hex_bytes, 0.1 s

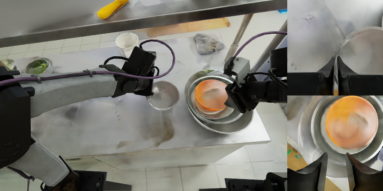R 239 496 267, -45 74 50, 70 -6 71, 34. L -42 532 351, 25 78 57, 95 -9 -30, 3. Camera 708, -10 85 52, 99 12 0

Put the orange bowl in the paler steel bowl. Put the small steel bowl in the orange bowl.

78C8486F17088439247EA88794F7CD7CB800880FFF
